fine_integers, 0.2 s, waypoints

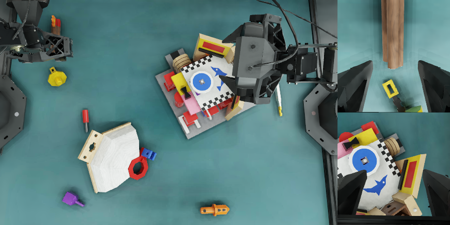R 68 -113 236, 32 59 -74, 93 -6 36, 63. L 160 308 36, 25 1 -97, 5 -100 1, 49. Camera -158 14 784, 21 -3 -98, 0 -100 3
6847,-11325,23622,-18981,-20300,-10363,6320,16021,30845,3606,-31139,-756,-4026,4881

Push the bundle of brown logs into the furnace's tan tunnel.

6850,-11322,23598,-18982,-20315,-10357,6314,16210,31444,2681,-31022,-800,-4027,4750
